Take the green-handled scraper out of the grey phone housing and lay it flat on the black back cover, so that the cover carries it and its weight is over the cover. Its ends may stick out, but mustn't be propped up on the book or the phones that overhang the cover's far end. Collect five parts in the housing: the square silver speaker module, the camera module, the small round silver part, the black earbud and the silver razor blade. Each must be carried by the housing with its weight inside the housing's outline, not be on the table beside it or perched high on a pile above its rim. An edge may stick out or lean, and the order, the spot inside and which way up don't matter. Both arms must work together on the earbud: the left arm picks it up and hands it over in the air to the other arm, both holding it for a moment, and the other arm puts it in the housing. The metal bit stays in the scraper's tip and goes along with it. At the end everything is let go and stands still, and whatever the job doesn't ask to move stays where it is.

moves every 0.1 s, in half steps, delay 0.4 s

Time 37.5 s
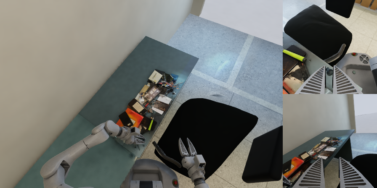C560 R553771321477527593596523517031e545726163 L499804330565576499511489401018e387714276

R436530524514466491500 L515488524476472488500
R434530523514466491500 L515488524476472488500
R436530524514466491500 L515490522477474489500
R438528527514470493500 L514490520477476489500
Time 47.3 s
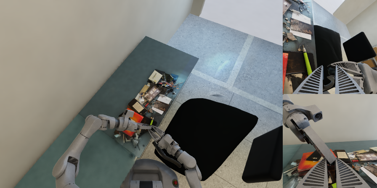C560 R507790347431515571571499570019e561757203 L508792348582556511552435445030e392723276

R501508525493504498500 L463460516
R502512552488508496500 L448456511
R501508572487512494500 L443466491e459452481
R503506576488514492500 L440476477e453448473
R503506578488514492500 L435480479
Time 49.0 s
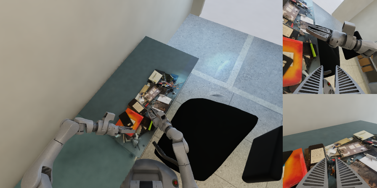C560 R509797387453543577587505550019e548760238 L479776336582556510551434445030e375701261

R499500549492508496500 L498496507
R506512562487512494500 L498498505
R503506576486512492500 L498498505e501512497
R500498551492508495500 Le501512497
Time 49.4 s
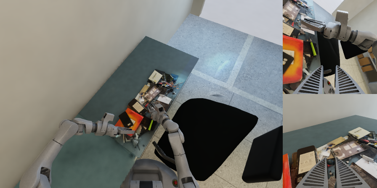C560 R509799398461550577590505543019e543757251 L479776336582556510551434445030e375700260

R500498551492508496500 L504506492
R504510563489512493500 L499504496
R507506576486514492500
R502494551492508496500
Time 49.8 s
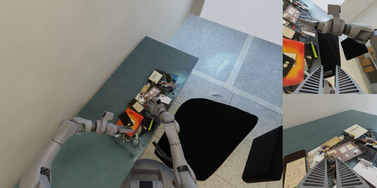C560 R510801410468557575593505536019e538750264 L479775337582556511551435445030e375700260

R502496546494506496500
R507510547492508495500
R501504549494508496500
R498494535497504499500e503454544
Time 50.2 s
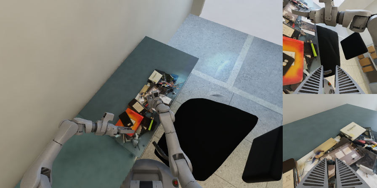C560 R510803421475564573596504529019e533740278 L479775336582556510551434445030e375701260

R498502522497502499500e507468531
R513514519
R510516515499504496500
R505508509
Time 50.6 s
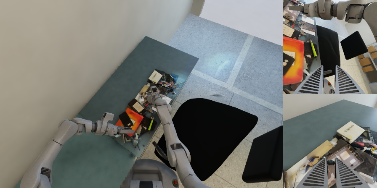C560 R509806428480568570597504524019e531730287 L479775336582556510551434445030e375701260

R498502505
R501506504
R503510501
R503510503
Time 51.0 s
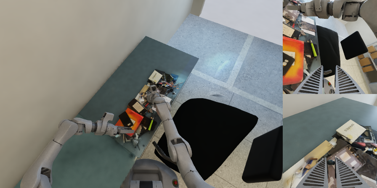C560 R511809430482569570597502523019e531725291 L479775336582556510551434445030e375701260

R503510501
R501506504e509496507
R501506502
R519502506
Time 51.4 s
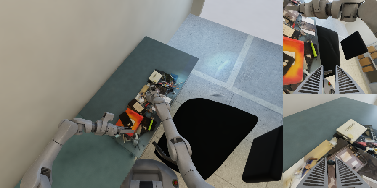C560 R511811430482569570597502523019e531723293 L479775336582556510551434445030e375701260

R510500503
R505498502
R505498502
R505500502
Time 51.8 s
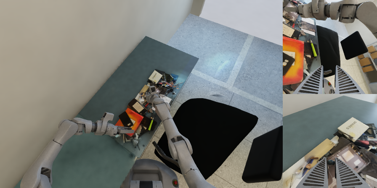C560 R510812430482569570597503523019e532723293 L479775336582556510551434445031e375701260

R504500500
hold
hold
R502506495
R501506497
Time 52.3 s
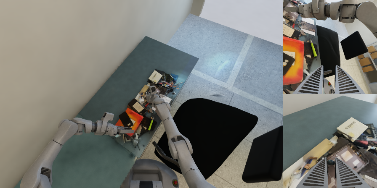C560 R511812431482569570597502522019e532723293 L479775336582556510551434445031e375701260

hold
hold
R499494503
R499494503
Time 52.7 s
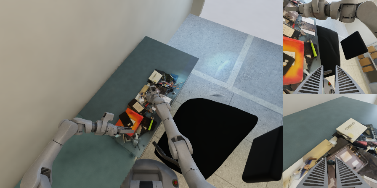C560 R511813430483570570597502522019e532723293 L479775336582556510551434445031e375701260

hold
R500506496
R501504497
R501504497
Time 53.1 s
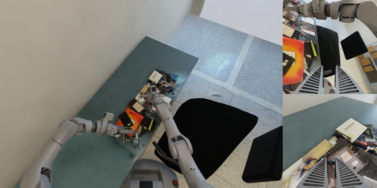C560 R511811431482569570597502522019e532723293 L479775336582556510551434445031e375701260

hold
hold
hold
R500500500500500500514
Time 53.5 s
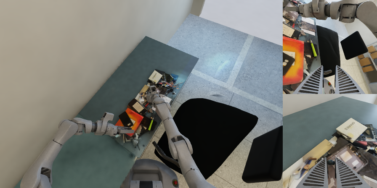C560 R511812431483569570597502522019e532723293 L479775336582556510551434445031e375701260

R500500500500500500510
R500500500500500500506
hold
hold
hold
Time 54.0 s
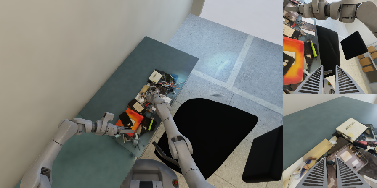C560 R511812431483569570597502522029e532723293 L479775336582556510551434445031e375701260

R501478491500496500489
R504456482497494499489
R508468465494482496500
R509486456493470494500
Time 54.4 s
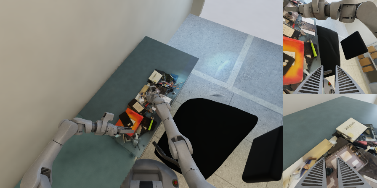C560 R511812431483569570597502522029e533724293 L479775336582556510551434445031e375701260

R517500455491466493500
R521506458491464493500
R523500466493464492500
R525494469495466491500
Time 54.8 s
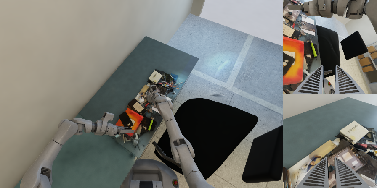C560 R510806424474572565594502535017e539730290 L479775336582556510551434445031e375701260

R521490471495466493500
R517490472495464493500
R518492474495464493500
R519492476495468493500
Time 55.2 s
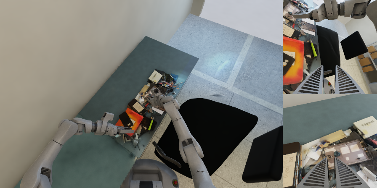C560 R511809413462578550581501559017e550733291 L479775336582556510551434445031e375701260

R515490490498480494500
R510496498499486496500
R504506494499486498500
R502506493499486498500
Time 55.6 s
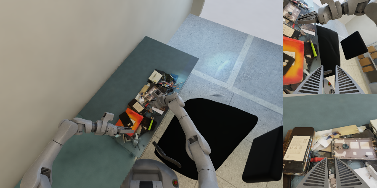C560 R513810405454582535563502578017e557730293 L479775336582556510551434445031e375701260

R502504495499490498500
R501502504
R496502506
R496504506
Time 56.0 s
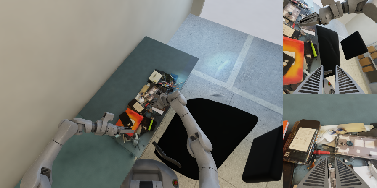C560 R514812402453584528555503583017e558728295 L479775336582556510551434445031e375701260

R498504505
R498504505
R498506505
R498504505
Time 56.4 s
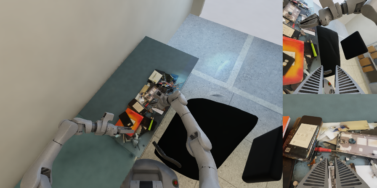C560 R515813402453584527554503584017e558727296 L479775336582556510551434445031e375701260

R498498505
R496494508
R496494508
R498494507
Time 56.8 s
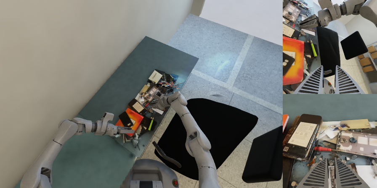C560 R515815402453584527554503584017e557727296 L479775336582556510551434445031e375701260

R498494505
R498496505
hold
hold
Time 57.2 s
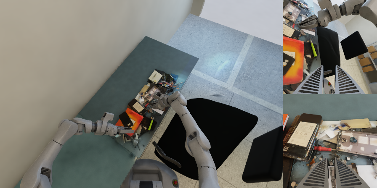C560 R515815402453584527554503584017e556726296 L479775336582556510551434445031e375701260

hold
hold
R497500499505494509500
R497500499511488517500
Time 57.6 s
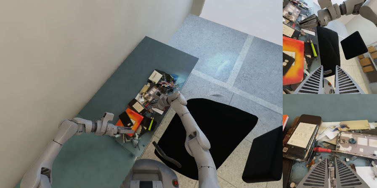C560 R515814403453584528553502584017e557727296 L479775336582556510551434445031e375701260

R504510492505492513500
R508516493
R500510496
R495502498
R496498500
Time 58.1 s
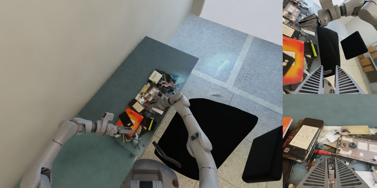C560 R514814403446579529548501588017e558728295 L479775337582556510551434445031e375701260

hold
hold
hold
hold
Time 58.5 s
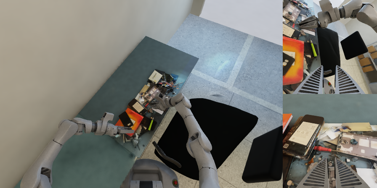C560 R515816403446579529549502587017e558728295 L479775336582556510551434445031e375701260

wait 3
R499500498
R497502499
R501504497
R503504497
R502504499
R504504499
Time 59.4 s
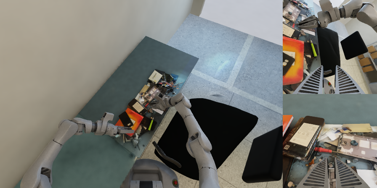C560 R514815403445579528548502588017e558728295 L479775336582556510551434445031e375701260

hold
hold
R504504499
hold
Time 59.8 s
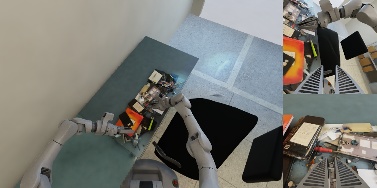C560 R514816403445579528548502588017e558728295 L479775337582556510551434445031e375701260

hold
hold
hold
hold
R503500501
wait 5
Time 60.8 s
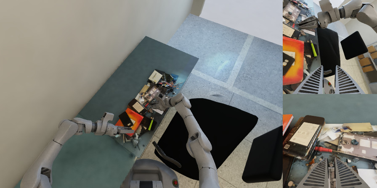C560 R514816402445579528549502587017e558728295 L479775337582556510551434445031e375701260

R501500502
hold
R501500502500500500495
R500500500500500500495
R500500500500500500495
R500500500500500500495
R500502500500500500495
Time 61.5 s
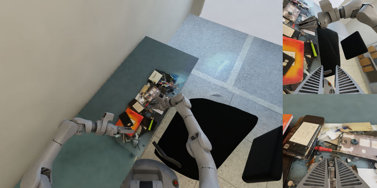C560 R514816403445579528549503587014e558728295 L479775337582556510551434445031e375701260

R500502500500500500495
R500502500500500500495
hold
hold
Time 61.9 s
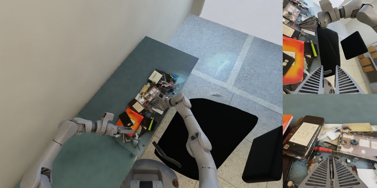C560 R514816403445579528549502587005e558727295 L479775336582556510551434445031e375701260

R502502499500500500509
hold
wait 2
R500500500
R500498500
